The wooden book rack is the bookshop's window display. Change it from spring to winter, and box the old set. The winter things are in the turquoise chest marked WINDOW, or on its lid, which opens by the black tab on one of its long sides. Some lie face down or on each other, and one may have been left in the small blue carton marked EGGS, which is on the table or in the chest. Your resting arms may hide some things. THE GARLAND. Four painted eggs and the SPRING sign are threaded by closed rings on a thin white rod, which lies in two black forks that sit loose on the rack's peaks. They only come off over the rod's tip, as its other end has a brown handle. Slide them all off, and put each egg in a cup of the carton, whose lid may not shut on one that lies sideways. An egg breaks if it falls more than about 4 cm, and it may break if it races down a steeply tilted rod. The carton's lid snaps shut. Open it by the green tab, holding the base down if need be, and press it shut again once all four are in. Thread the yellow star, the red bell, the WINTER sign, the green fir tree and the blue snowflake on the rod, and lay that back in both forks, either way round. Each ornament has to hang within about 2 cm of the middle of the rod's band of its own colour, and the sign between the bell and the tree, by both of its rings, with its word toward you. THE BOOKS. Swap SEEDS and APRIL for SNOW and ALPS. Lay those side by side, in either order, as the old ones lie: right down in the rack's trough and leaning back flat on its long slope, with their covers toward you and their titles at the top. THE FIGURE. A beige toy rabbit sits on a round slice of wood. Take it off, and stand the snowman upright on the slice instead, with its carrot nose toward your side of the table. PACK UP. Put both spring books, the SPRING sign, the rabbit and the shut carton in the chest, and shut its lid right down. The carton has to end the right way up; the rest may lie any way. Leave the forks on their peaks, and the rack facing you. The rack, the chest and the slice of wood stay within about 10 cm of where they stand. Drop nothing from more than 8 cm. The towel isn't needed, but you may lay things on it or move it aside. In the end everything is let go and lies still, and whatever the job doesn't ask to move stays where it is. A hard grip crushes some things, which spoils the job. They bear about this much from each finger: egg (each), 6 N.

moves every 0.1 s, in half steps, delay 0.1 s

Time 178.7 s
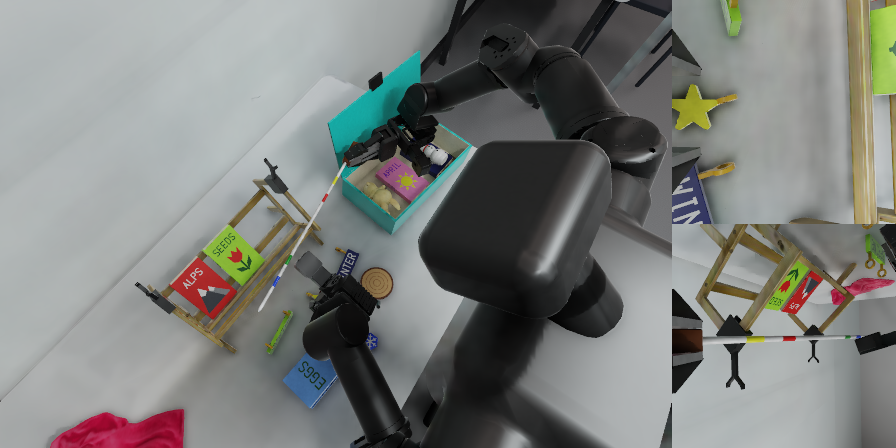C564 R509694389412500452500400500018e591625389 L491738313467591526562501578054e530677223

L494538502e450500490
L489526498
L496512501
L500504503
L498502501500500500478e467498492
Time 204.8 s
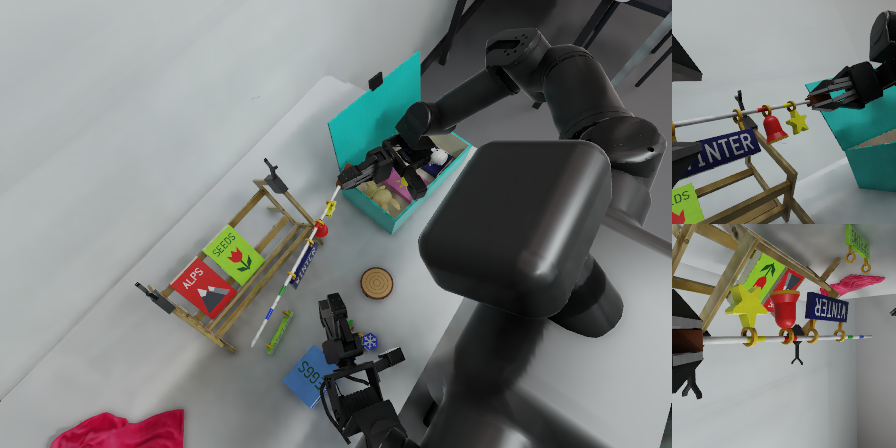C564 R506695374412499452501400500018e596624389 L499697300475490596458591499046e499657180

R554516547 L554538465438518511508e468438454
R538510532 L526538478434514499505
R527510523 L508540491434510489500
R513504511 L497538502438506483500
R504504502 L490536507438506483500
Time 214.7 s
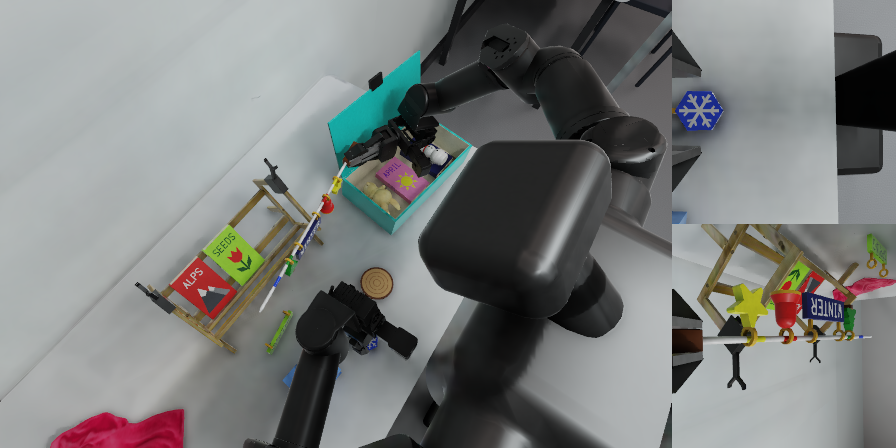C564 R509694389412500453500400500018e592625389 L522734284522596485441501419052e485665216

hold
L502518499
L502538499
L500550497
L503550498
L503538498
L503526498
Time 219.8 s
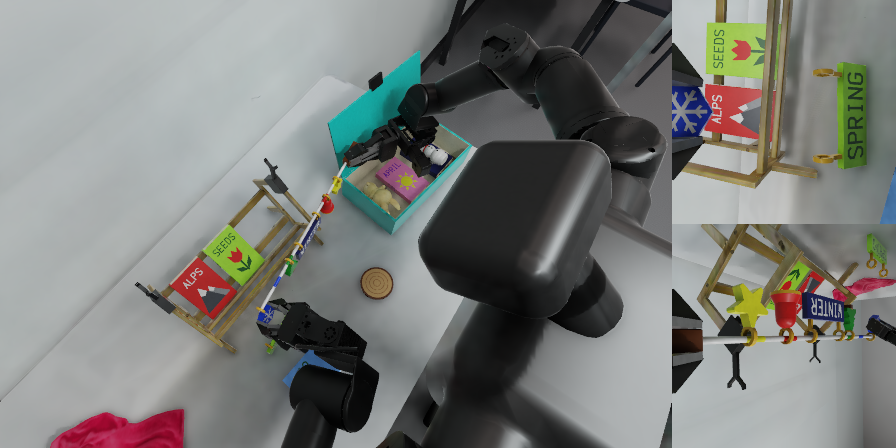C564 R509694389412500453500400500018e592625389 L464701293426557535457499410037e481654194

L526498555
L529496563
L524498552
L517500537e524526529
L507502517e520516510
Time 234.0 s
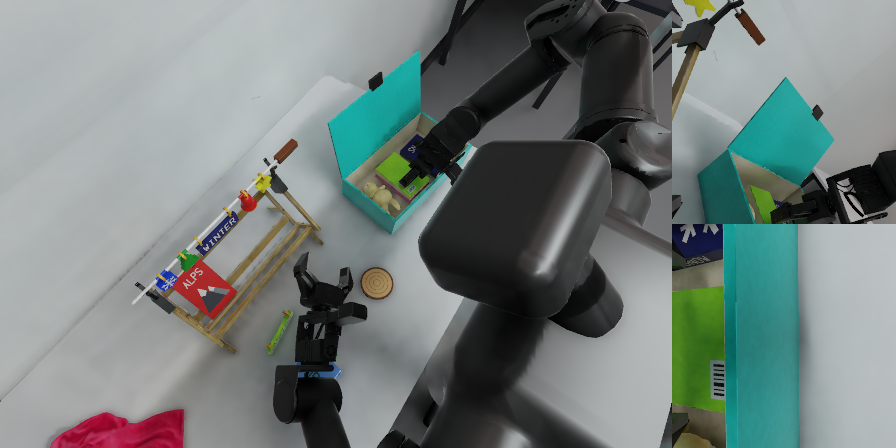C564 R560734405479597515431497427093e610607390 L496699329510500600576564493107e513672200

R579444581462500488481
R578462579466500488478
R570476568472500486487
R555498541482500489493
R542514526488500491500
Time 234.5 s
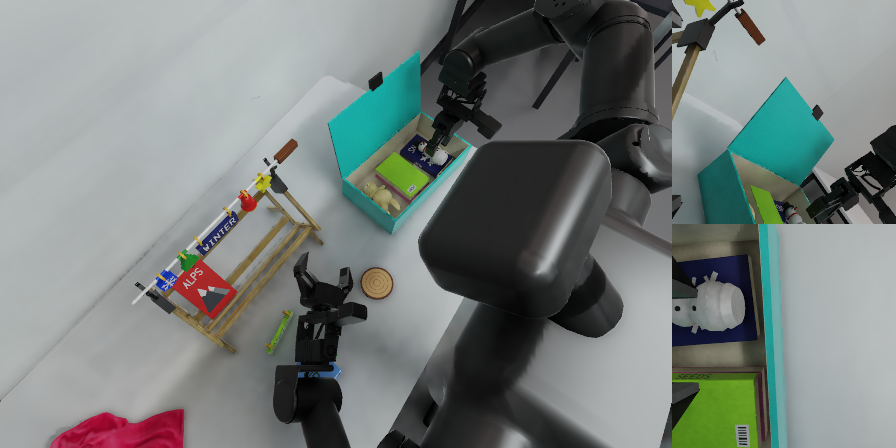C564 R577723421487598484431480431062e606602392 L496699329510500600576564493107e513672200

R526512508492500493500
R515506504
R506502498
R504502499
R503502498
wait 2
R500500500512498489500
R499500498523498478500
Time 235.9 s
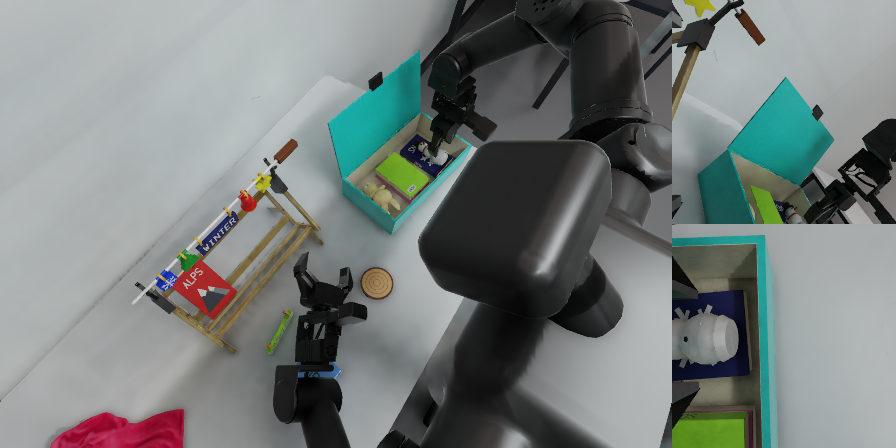C564 R580727423505600495429500429062e600603392 L496699329510500600576564493107e513672200

R505552496
R503540498
R503528498
R502514499500500500476
R499506498500500500476
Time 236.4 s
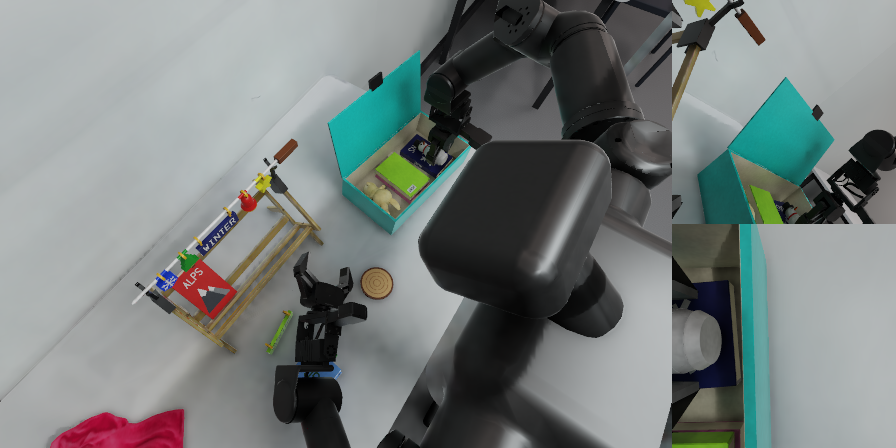C564 R581737422506600495429500429058e594609393 L496699329510500600576564493107e513672200

R496502501500500500485
R497500502501500502492
R497500502500500503491
R496500501500500503491
hold
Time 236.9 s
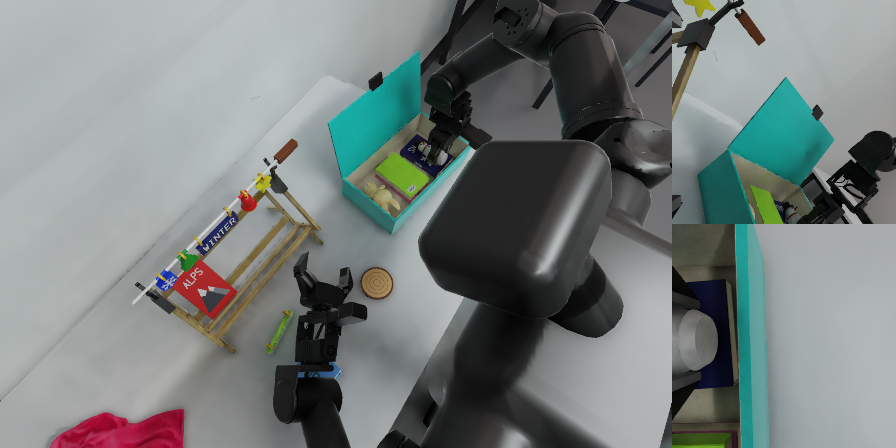C564 R581737422506600494429500429047e595609392 L496699329510500600576564493107e513672199

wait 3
R498476501 L489498481490502490493
R498450501 L480494463481502477493
R483426490 L468488439469502465482
R468412477 L463486423461504454485
R440418449502498509490 L467480432460506452480
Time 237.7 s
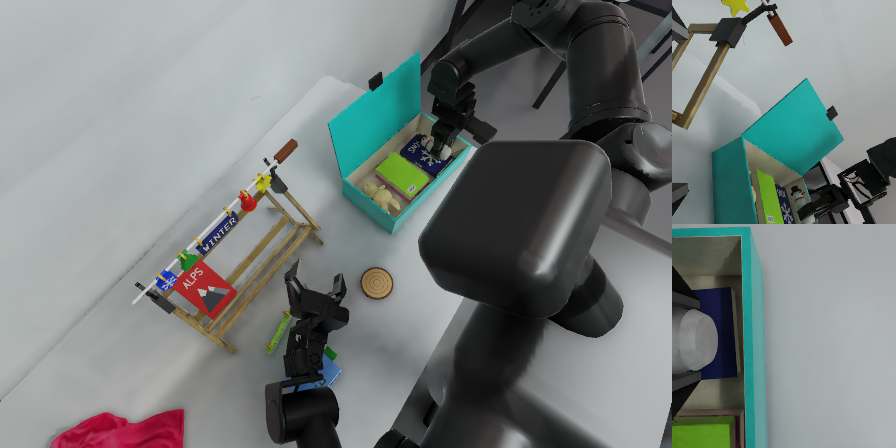C564 R581727420507600495430501429047e601603392 L491698320513515598588543482092e512668192

R422428428504498512490 L478480449460506452487
R415434411499498513490 L494474482460506452485
R415436411499498513490 L505472506458506454491
R415442411502498516490 L520460545462506456495
R414448410504496519490 L528456569465504456500e456544622
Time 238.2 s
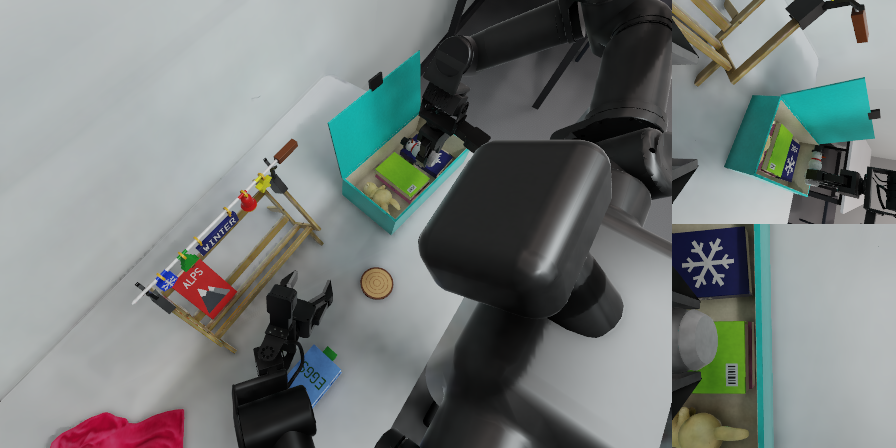C564 R563710401501600497430498428047e615598389 L490695313531542585595487471069e504663188

R414456407505494524490 L533456575472504461491e464542636
R413462402506494528490 L529456573478504467491
R414472400507494532490 L518470554483504477493
R415480398508492534490 L510476540491502487500
R420488395510490537490 L503488520496500495500
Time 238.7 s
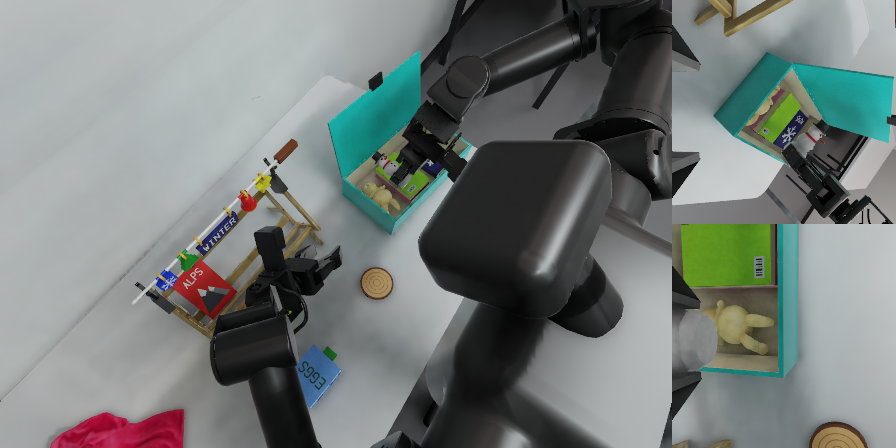C564 R540700378476597504435487425047e620601388 L497688326548550572585452476060e496671214

R421494392510488540490 L500492510
R426502386507488540490
R430506385508488538490 Le486494495
R435508384508488538490 Le484492495
R436512383507488537490 L496502498
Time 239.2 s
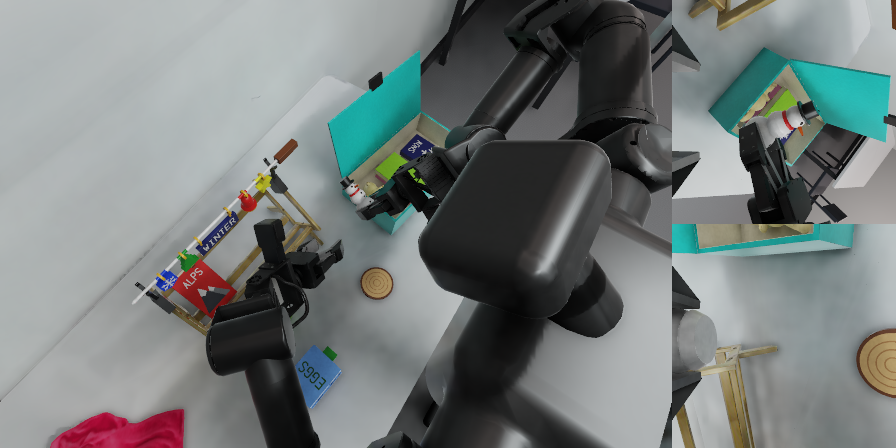C564 R517697354440579513449474418047e603604392 L498687328549549572584451477060e495670217

R446514400504490529490
R457514418503490525490
R469508448505494516490
R481508464503496510490
R488502484500498507490 Le486494495
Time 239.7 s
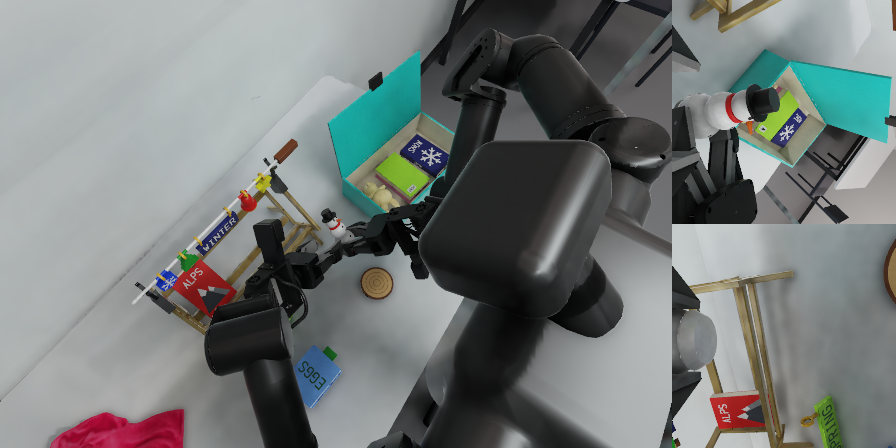C564 R504698335422561513461469413047e581621390 L498687328549550572584451477060e494670217

R496504495 Le488494497
L497502500
R497498500
hold
hold
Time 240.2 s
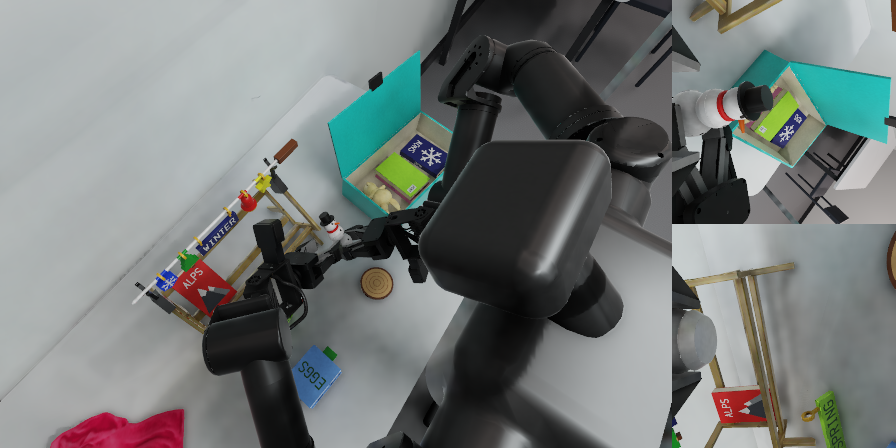C564 R504699334421560513462468413047e579623389 L497687328549550572584451477060e493669216

hold
hold
hold
L505508516499496496500
L512514533500490490500
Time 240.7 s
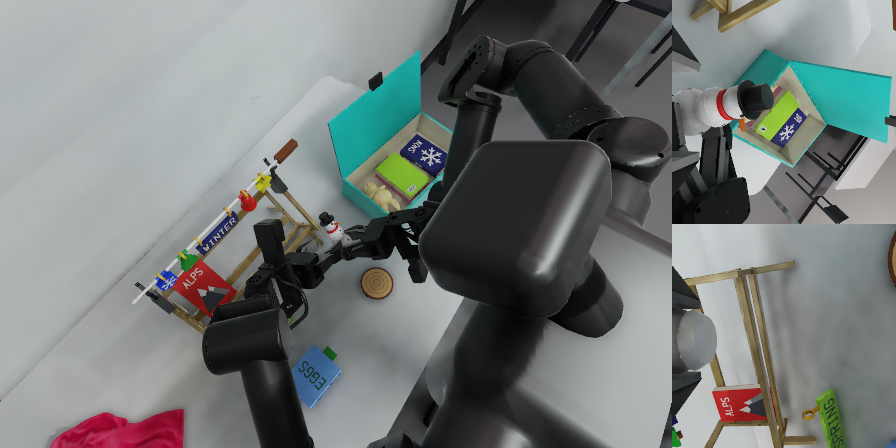C564 R504699333421560512463468413047e579623389 L497687329549550572584451477060e493670217

L520516540501490487500
L520520540499490486500
L514516532498492491500
L511510522500494493500e500500507
L507504510499496496468e486496495
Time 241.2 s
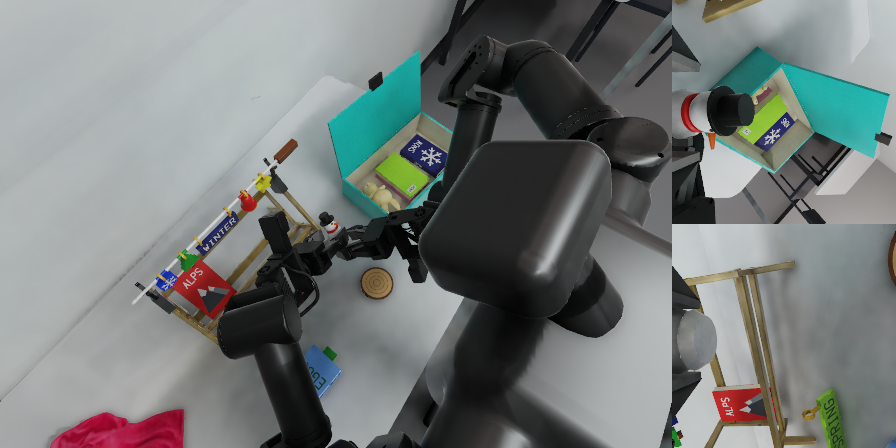C564 R504699333421560512463468413047e579623389 L501691338547545576581443484060e499673223

L498506501498500501468
L498500501501500502479
L500500500500500500491
L500500500500500500491
L500500500500500500491
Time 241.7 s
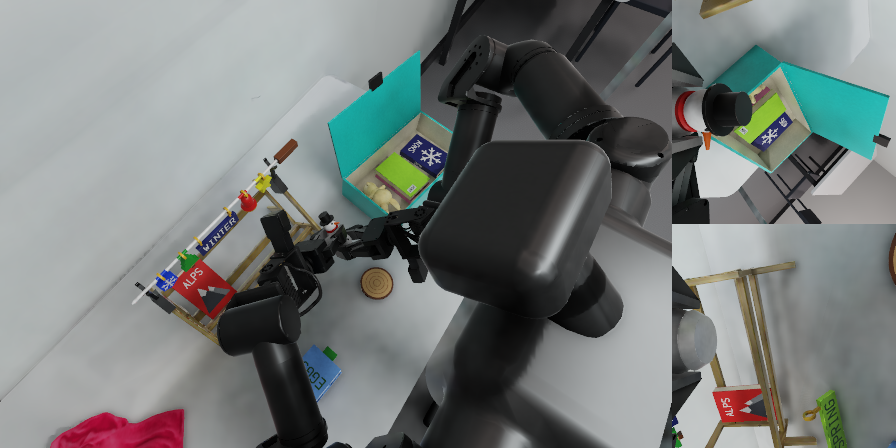C564 R503699334421560512462468413047e579623389 L501692339547545576580442485038e497672223

R502498499500500500516
R502498499500500500516
R519486496500500500512
R536474496
R544472495 L491508502e478490491
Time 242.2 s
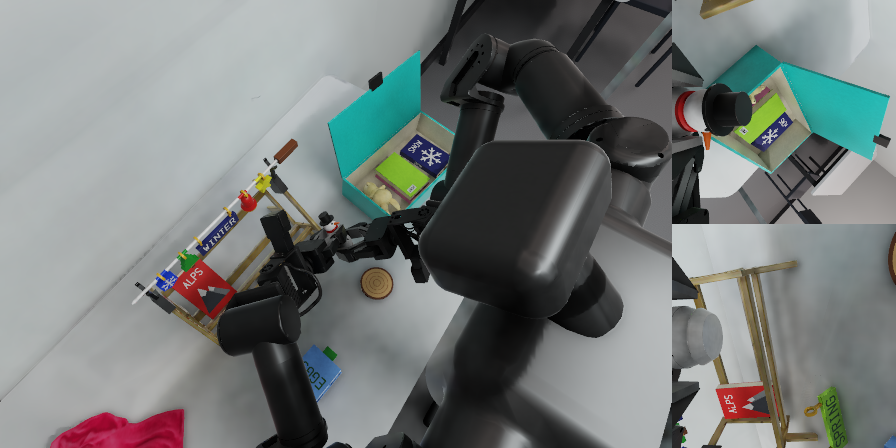C564 R506696333420559512463468413061e581622389 L501692339547545576580443485038e497672222

R542472496 L481516504e471488491
R533478498 L471522501
R523486498 L475518503
R523500521499502488500 L499526496508506507490
R529512543497504480500 L525534487518512514490
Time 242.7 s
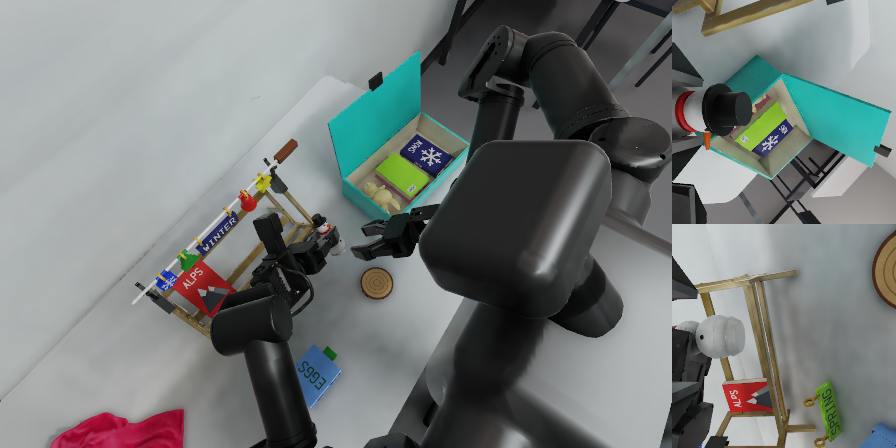C564 R514692332422561512462468413062e590618391 L497695339547545576581444484038e493670220

R539516580497508470509 L565556470527522520490
R553524602498510460509 L591568458533528525490
R549516618499512458512 L603578451535530527490
R549516620498512460507 L606576452536530526490
R545516626500512463509 L600574454533530525490
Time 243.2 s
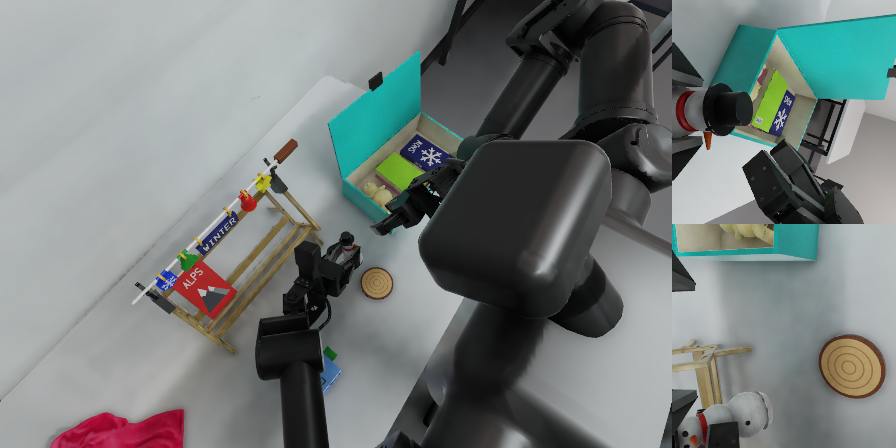C564 R529700352450586512447481417074e607602391 L513708333554532578584474453037e498670208

R547522624500512463506 L594570456532528523490
R547528622499510466500 L567562470525520517490
R550534622499508468500 L546562481512512509490
R557542617499506471509 L520546493505504504490
R557546614501506474509 L506532501
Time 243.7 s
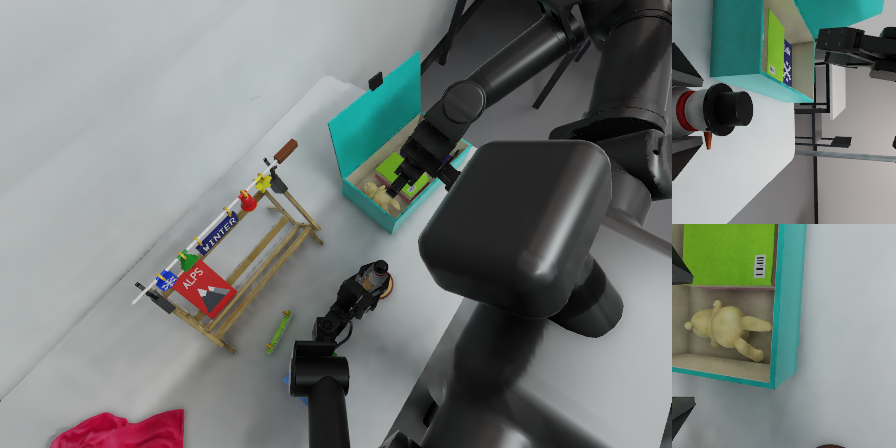C564 R543708382482598511437497422082e611595390 L530724325563525574576500435037e504672209

R562552611501506477506 L500514503
R564556607500504480500
R565560606500504483500
R564562604501504484500
R565562601501502484508
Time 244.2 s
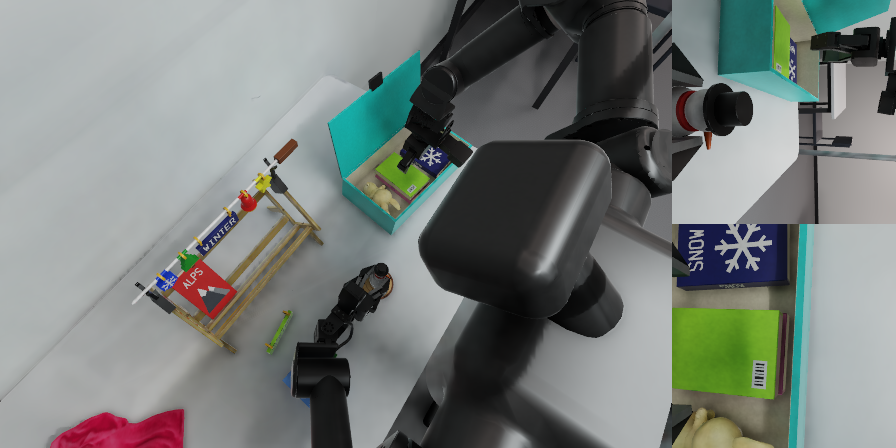C564 R557721409498599511435506425089e599595392 L531727325563525574576500435037e505673211

R562560598499502486508
R553552582501502487505
R547542567502502489500
R534530542500500493500
R524520529
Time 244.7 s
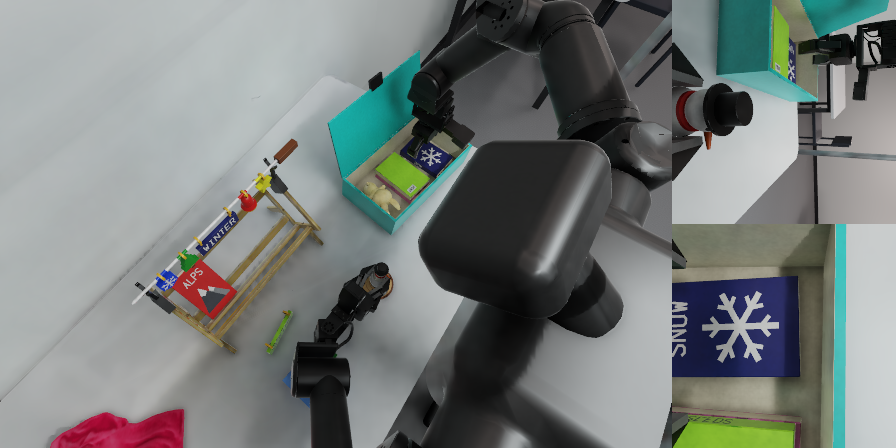C564 R569734430507599510434512426097e586605393 L531727325563525574576500435037e505673211

R512512513
R505504504
hold
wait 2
R490502507497500500500 L498504501
R479504513495500504500 L498508501
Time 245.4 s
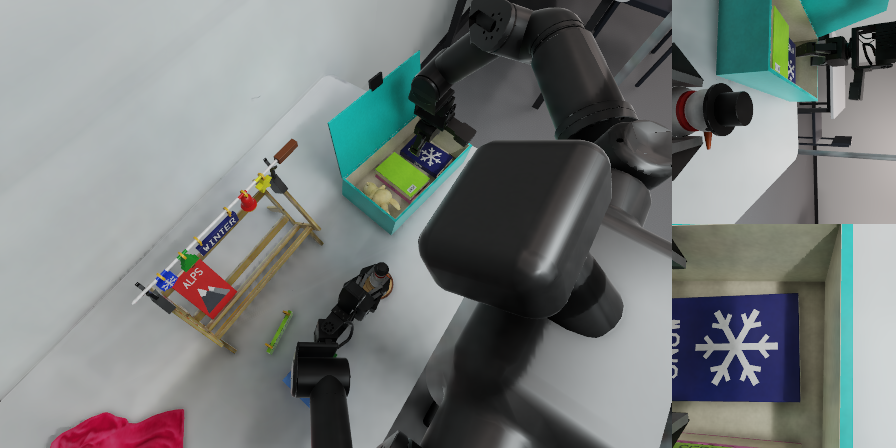C564 R571736433508599509434512426097e584609392 L531727325563525574576501435037e505673211

R479506515496500505500 L500512500
R490506510495500504500 L500512500
R496524505 L500510500
R501544504 L500510500
R505554496 L500510500501502502490
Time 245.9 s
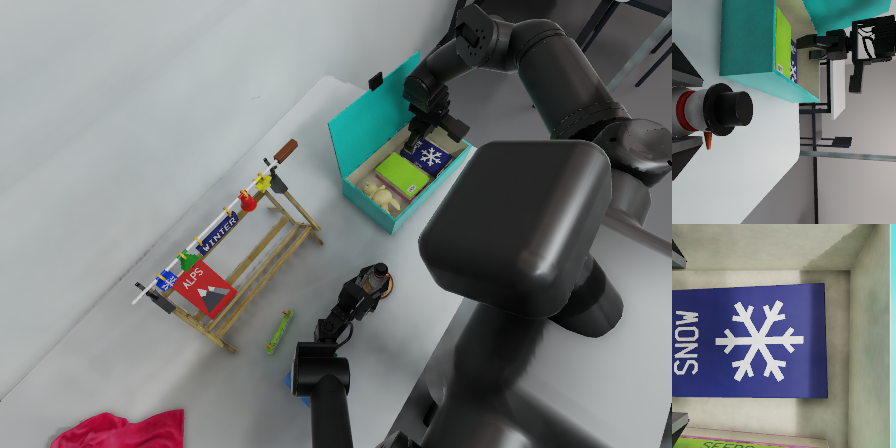C564 R567739436504600506434507425097e579615391 L530729325563524574576501435037e505674213

R506556498 L500510500
R505542496 L500508500
R505530496497500500500 L502504499
R499512496492500506500
R499504496489500508500
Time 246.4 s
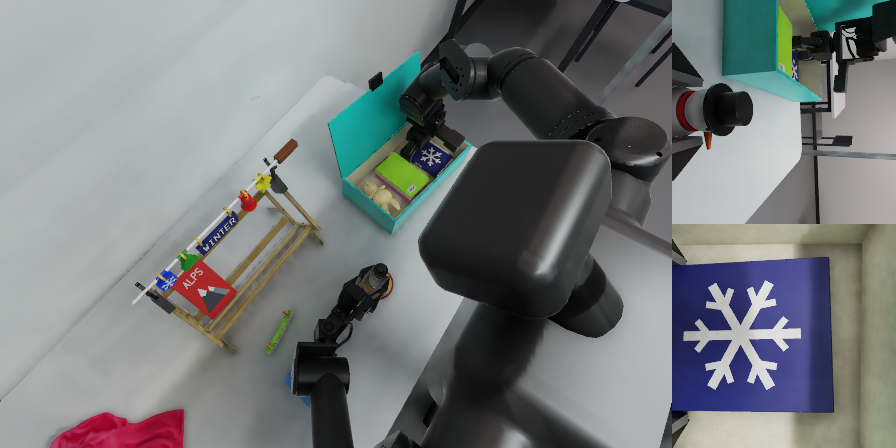C564 R567748435503600504434505425097e575626387 L531730326563524574576502435038e505674214

R502502496494500505486
R506504501500500500486
R502502499500500500490
R500502500500500500492
R502502499500500500492
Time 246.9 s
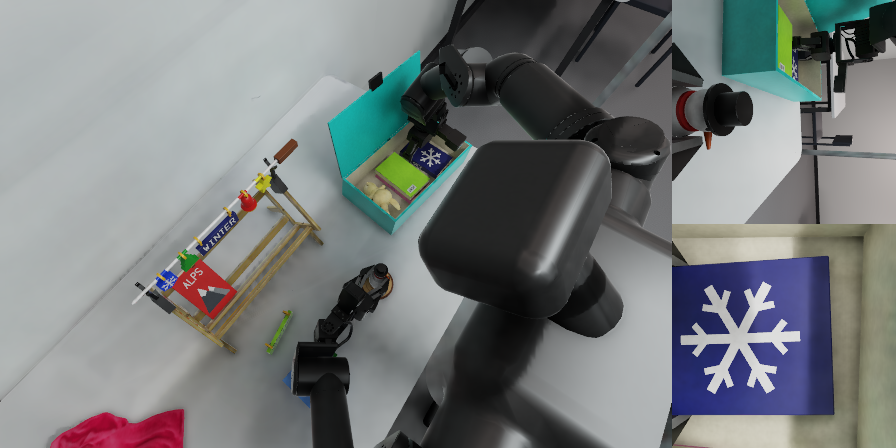C564 R567749435500600500434500425092e575628386 L531730326563524574576502435038e505674214

R502502499500500500492
R500476500 L500502500500500500523
R500452500 L500504500500500500523
R492420503 L489498488500500500517
R486404501 L478490477
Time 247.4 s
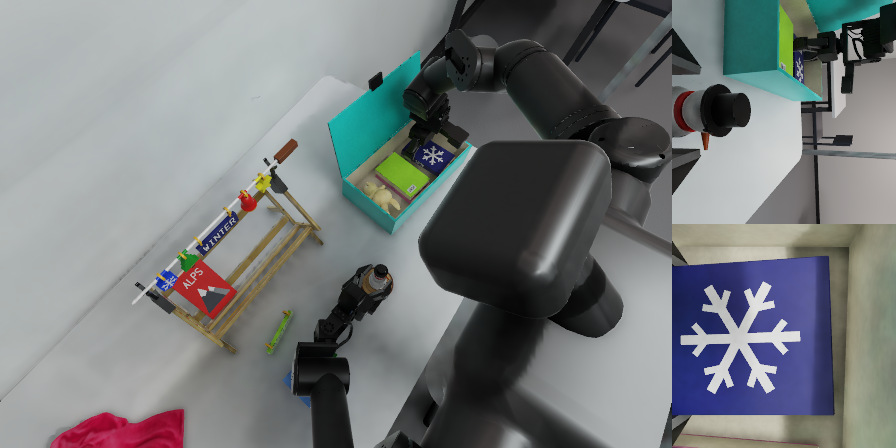C564 R568743434501600500434500425092e578621389 L531731325563524574576502434057e505674213

R459410471502500509490 L464480462
R435420446502498513490 L461472454
R416432423499496516490 L450464442496486498500
R408442419500496517490 L443458436492474499500
R408446412500494517490 L440462425487456499500
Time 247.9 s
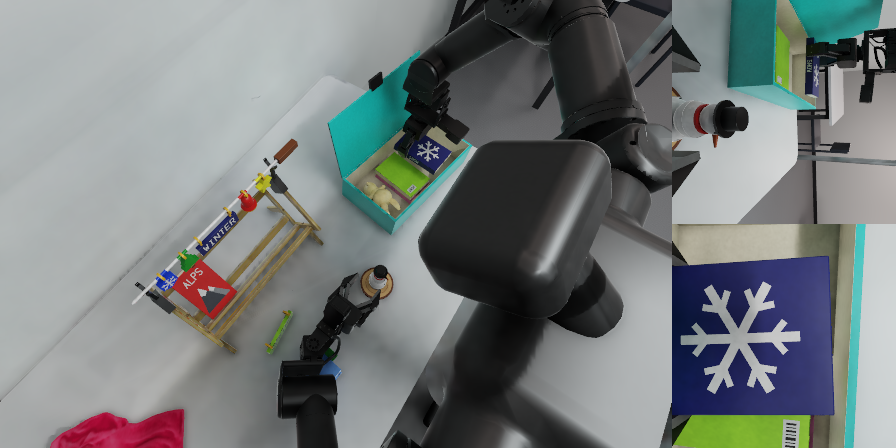C564 R556725421495600501435497424092e588599393 L520723315558525577580501440059e502668200

R410446412500494517490 L437460422484442499500
R409448413500496517490 L444464414480440497500
R412448414502496516490 L444464414479440495500e532420395
R415448411501494514490 L443464413482440496500e531418410
R414448410499494516490 L441462409482438496500
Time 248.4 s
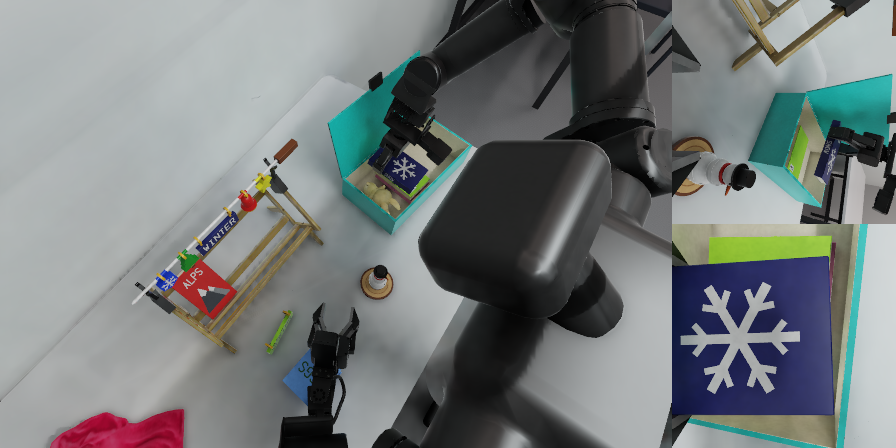C564 R534712398481598502439490421092e594592392 L501712298511537592599495490059e504651172

R412450411501494514490 L437468405480444497500
R414450410501494514490 L436468406482448496500
R414452410501494514490 L432476404485454496500e492414459
R415458408502494513490 L431478407488462497500e486416468
R408466412506496515490 L429486403489468498500
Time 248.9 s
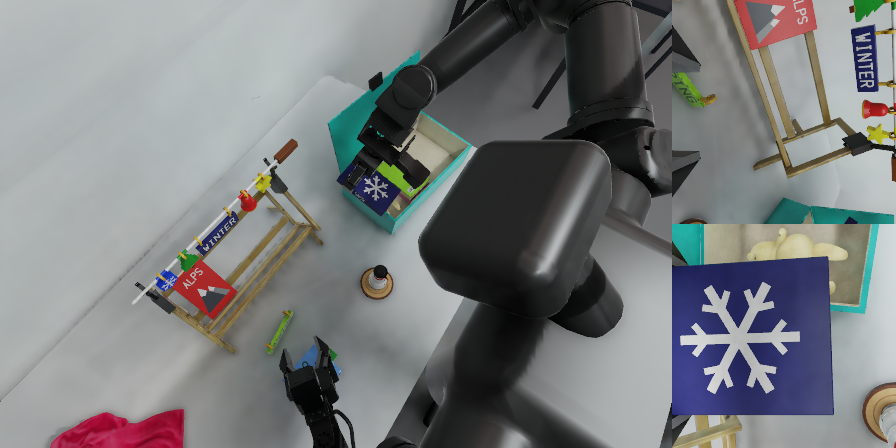C564 R512700376469595502444483419092e587589392 L481702275467549581591495540059e504629158

R404474414507496517490 L430486405490476500500
R401488419512498516490 L433494405489480498500
R394496424515500517490 L434498407490482497500
R391510429519502519490 L441498419493482498500e565472477
R386520440523504518490 L447498432493484500500e555484484
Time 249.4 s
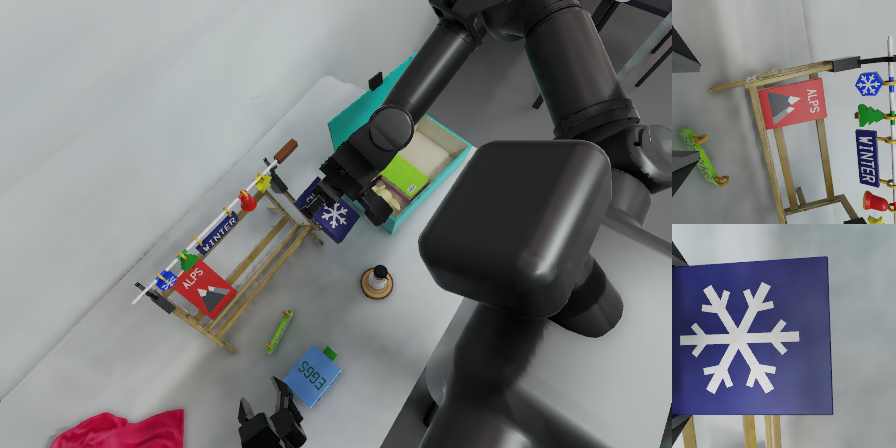C564 R485695357454588514446485417092e565593387 L463698254453554569581497558059e505613153

R387534444525504517490 L461496454496488501500
R384538451527506520490 L473496467497492500500
R390542455527508520490 L487500482
R392542458526508518490 L494502489
R410534465522506516490 L498502494
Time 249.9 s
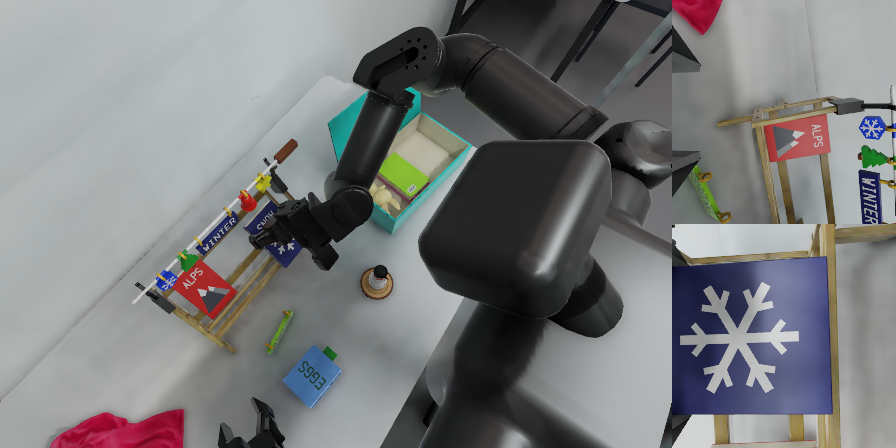C564 R455702346441572537442495418092e538607369 L456697246448556565577498563059e512610151

R427530472519504513490e466576431 L499502496
R451522484513504508490e488566457 L498502497
R470518490505506504490 L498502497
R484506495
R493500498
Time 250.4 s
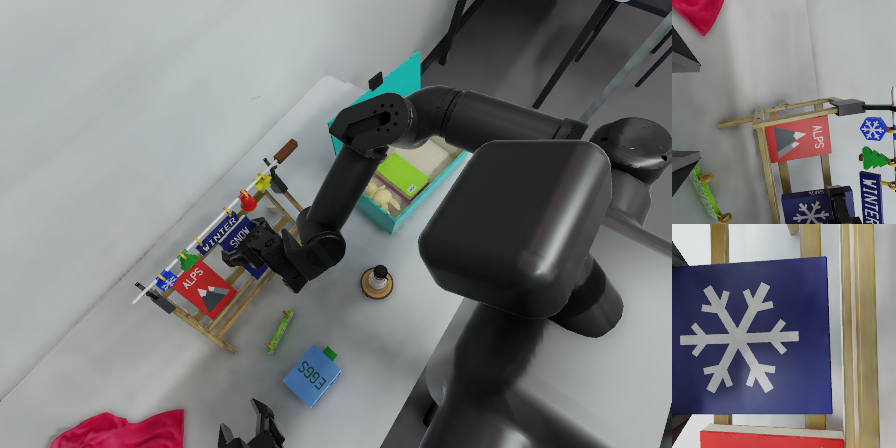C564 R440707341437562548440500420092e529622355 L456697245448556564577498564059e512610151

hold
hold
R489514508
R479528515
R474544522
R471552524
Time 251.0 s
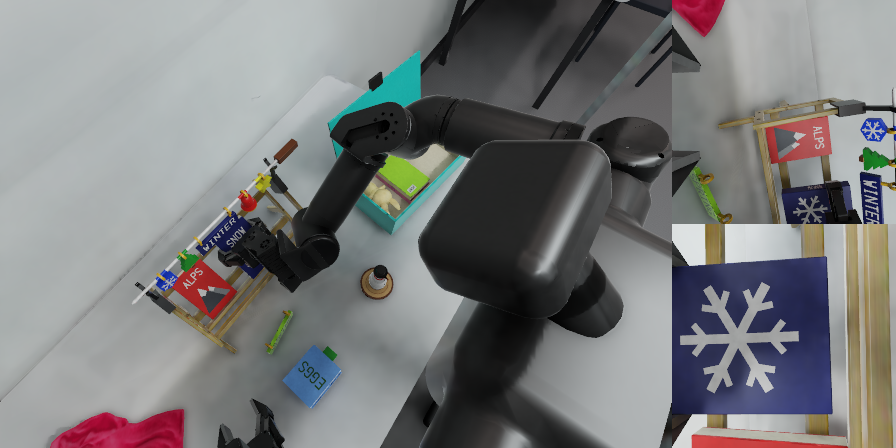C564 R437711343437561548440501420092e530627353 L455697245448556564577498564059e512610151

R478550521
R485546516
R495536506
R507534502494506499490
R505518496
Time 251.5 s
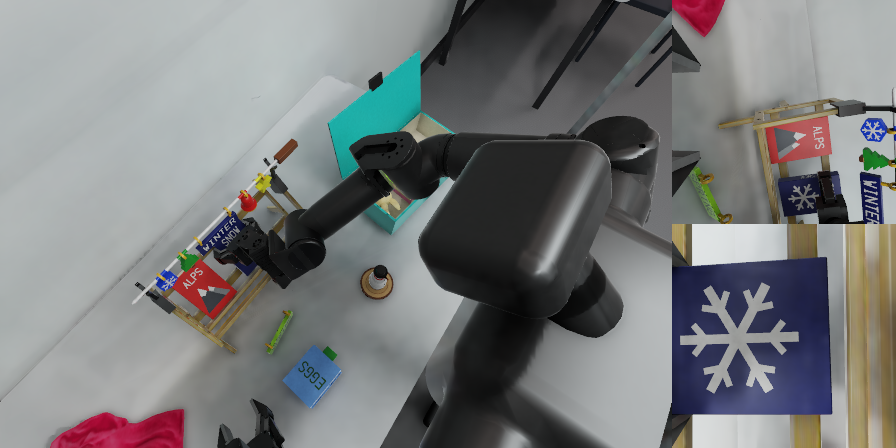C564 R431720348436560549440502420092e536643346 L455697245448556564577499564059e512610151

R506512498494504499490
hold
hold
hold
R500500500500498500514
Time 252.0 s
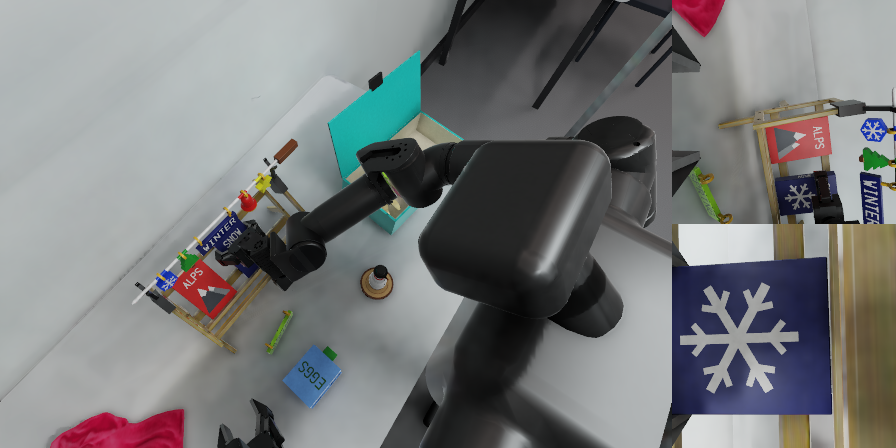C564 R432722347437561548439500421092e538647345 L455697245448556564577499564059e512610151

R502498499500498500509
R513480488500500500506
R526460478
R534436462500484497492
R537424453502468493492
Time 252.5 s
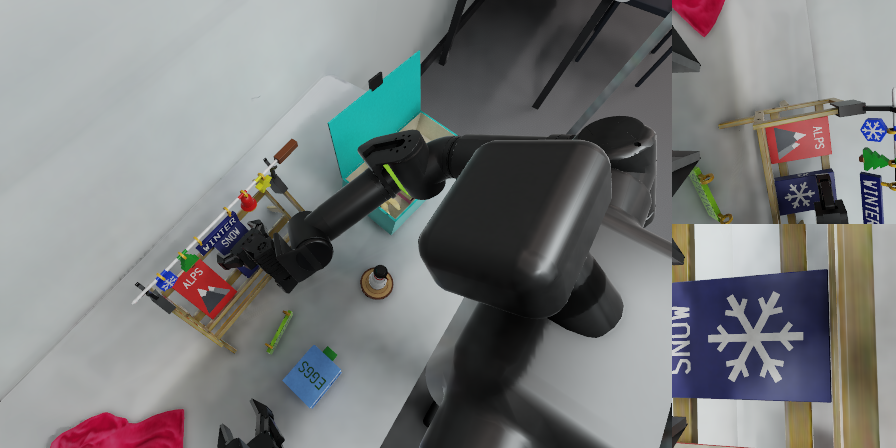C564 R436716343437562547441501420099e540645351 L455697245448556564577499564059e512610151

R537440443503448490483
R537464436504434485487
R541482438505432484481
R535484437507432485488
R540492436505432484482
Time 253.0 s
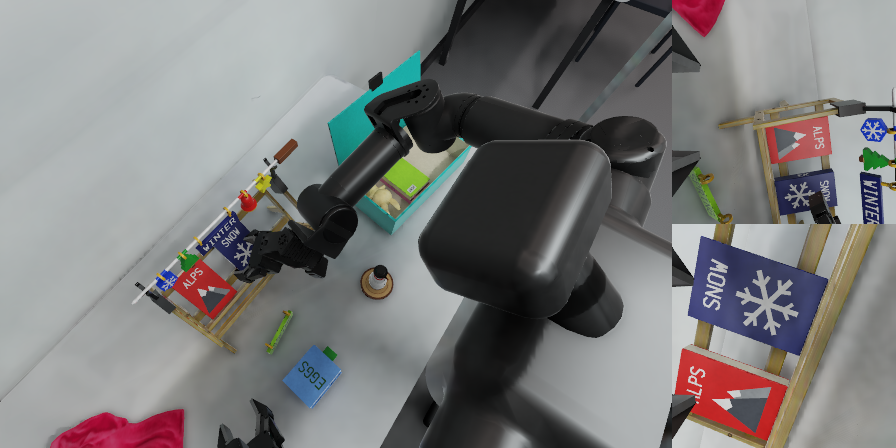C564 R446707326429570512490507401075e544632367 L455697245448556564577499564059e512610151

R538492437505432484487
R539496439507432485482
R540500436507430485488
R541510435508430484483
R540516436508432484488
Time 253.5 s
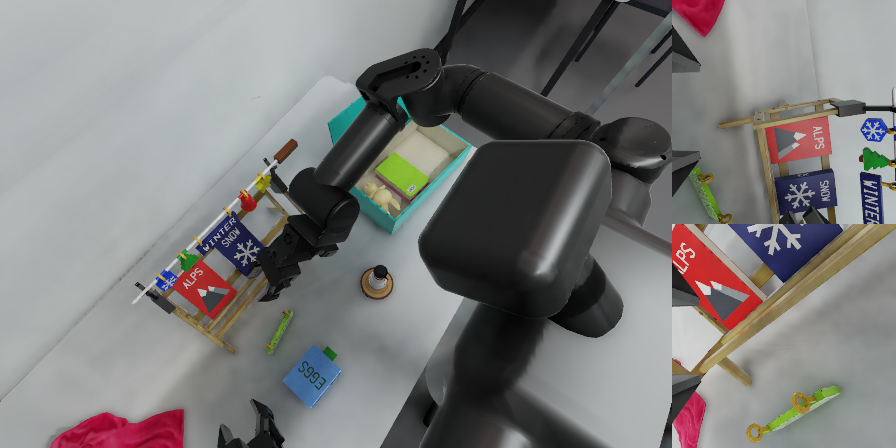C564 R457707308446580472553507415049e539619369 L455697245448556564577499564059e512610151

R538544440507436485486
R535568447507440485491
R528582464504460489495
R518582477502478493500e494562465
R517566490502488493500e506560478
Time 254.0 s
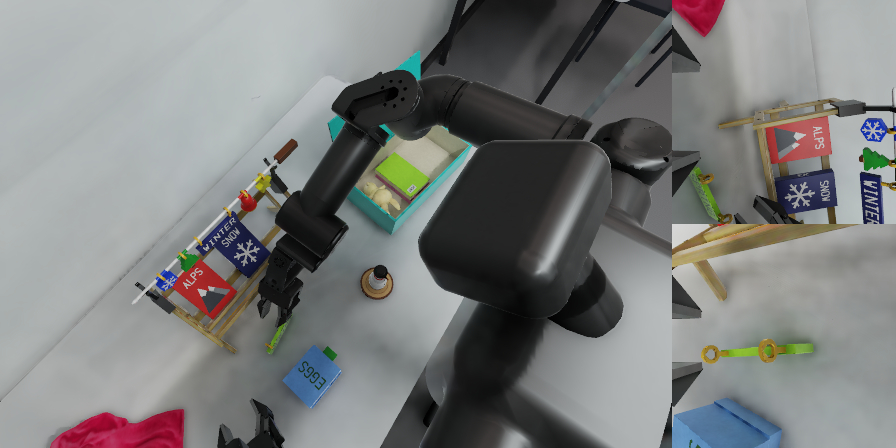C564 R464720295473586456587502452033e530618358 L455697245448556564577499564059e512610151

R514544485499494496500
R506520491
R505508496
R503504500
R504502499
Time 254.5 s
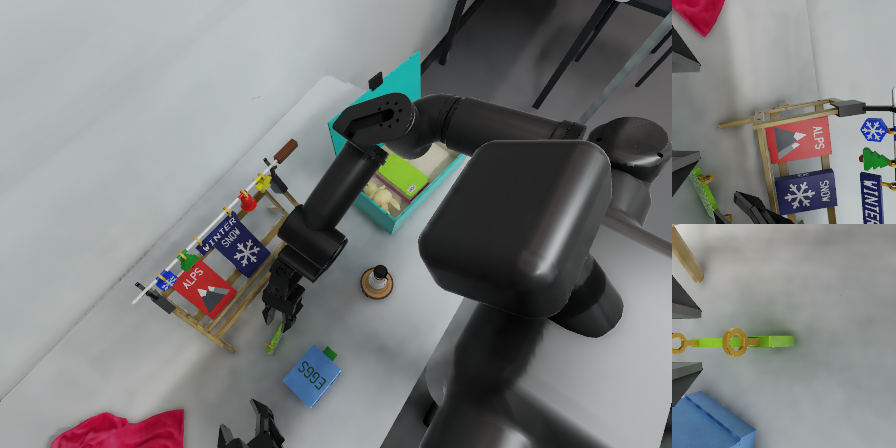C564 R465728293477587455590501455033e531625355 L455697245448556564577499564059e512610151

R504502499
hold
hold
hold
R500520497
R499540496
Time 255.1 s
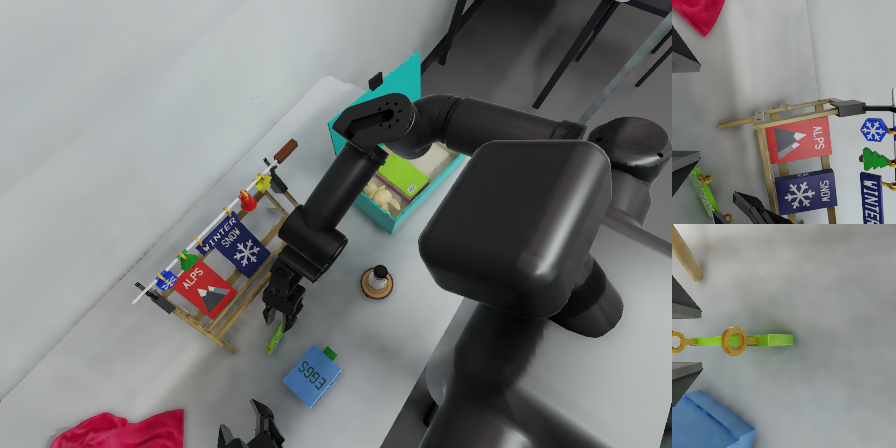C564 R466729293477587455590501456033e531626354 L455697245448556564577499564059e512610151

R501552494
R500552493e515556477
R501538492
R502526489
R496512495497500500472
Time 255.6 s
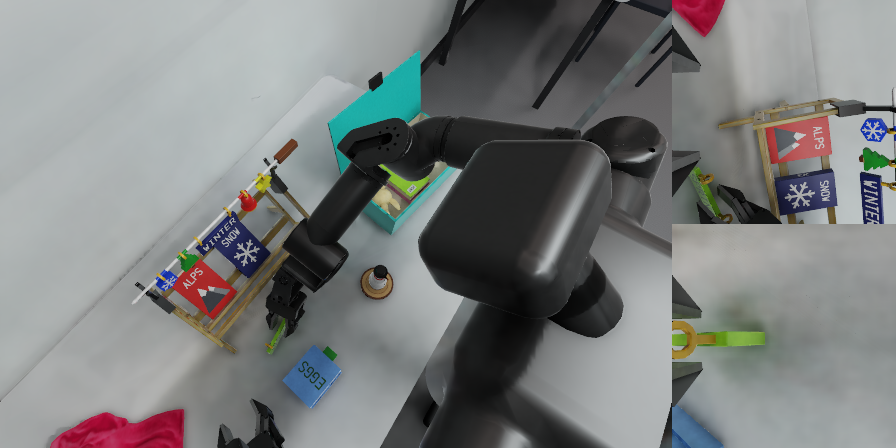C564 R466739292478587456590501456033e533635350 L455697245448556564577499564059e512610151

R499504496497500500472
R496500498500500500483
Re506510498
hold
hold
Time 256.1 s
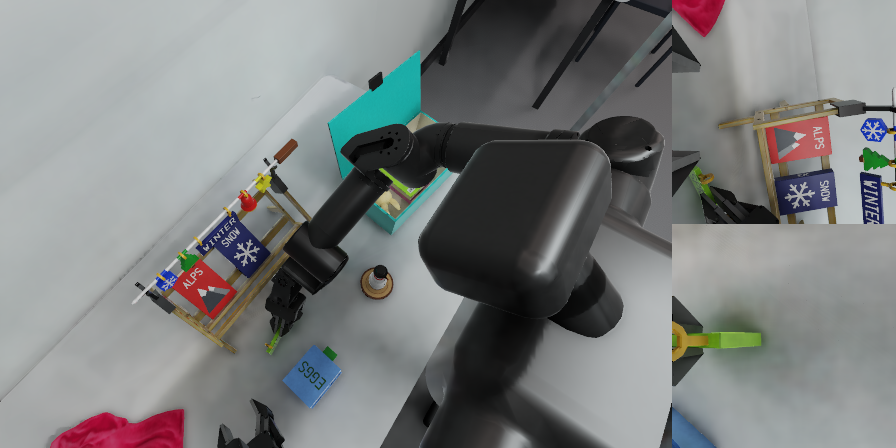C564 R465741291478587455590500456010e534638349 L455697245448556564577499564059e512610151

hold
hold
hold
hold
hold
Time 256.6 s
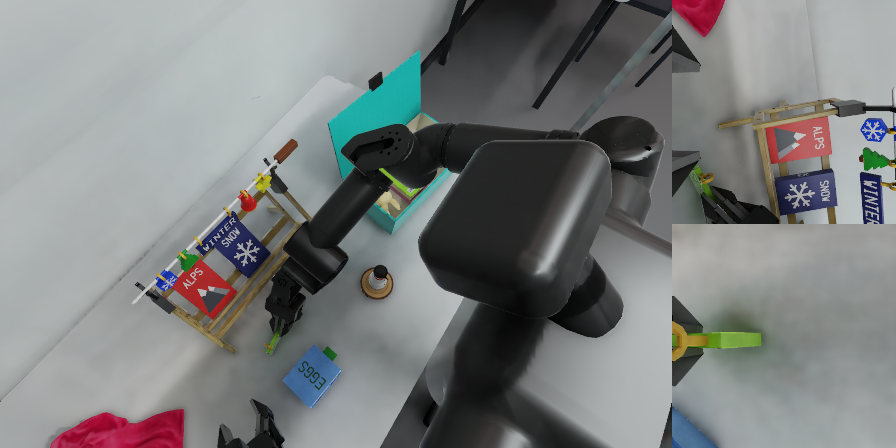C564 R465741291478587455590500456010e534638349 L455697245448556564577499564059e512610151

hold
R502476499
R502452499
R513430521494506502491
R529422543491514502491
R555438574487524499491
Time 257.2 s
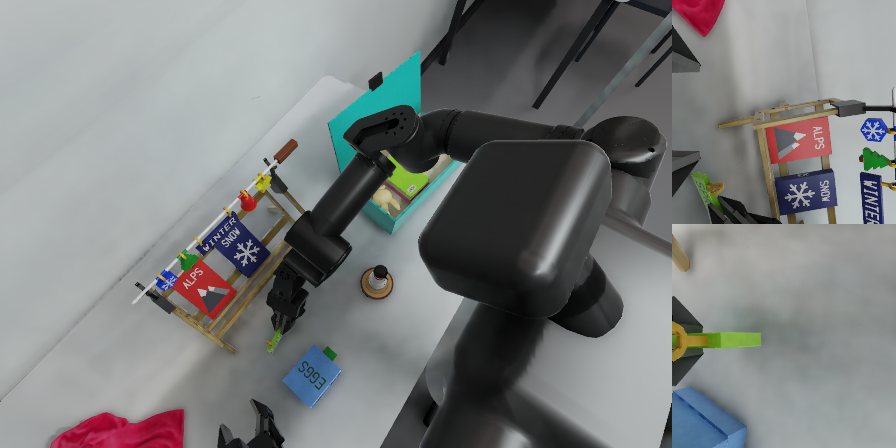C564 R469731293477586453588498453010e538634358 L455697245448556564577499564059e512610151

R568448582482528499491
R580460595480532497491
R578456592480532497491
R580458588480532497491
R580458588480532497491
